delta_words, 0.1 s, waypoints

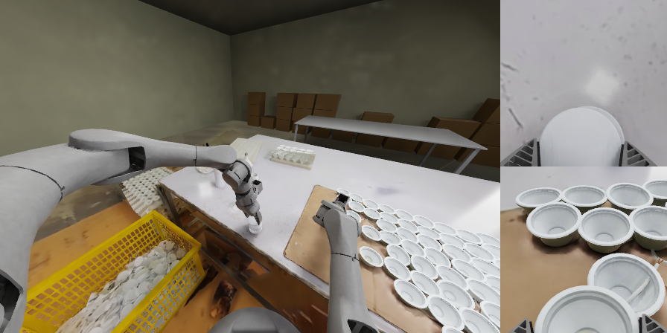R 472 583 509, 61 61 51, 65 -1 -76, 78. L 19 569 472, 18 96 23, 80 0 -60, 61. Base. Camera 646, 0 50 87, 100 0 0

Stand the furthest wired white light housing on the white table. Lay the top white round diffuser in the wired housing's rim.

R left 15 up 14 away 5 cw 2 close 6 L left 13 up 12 away 5 tipaway 0 close 5 B500500500
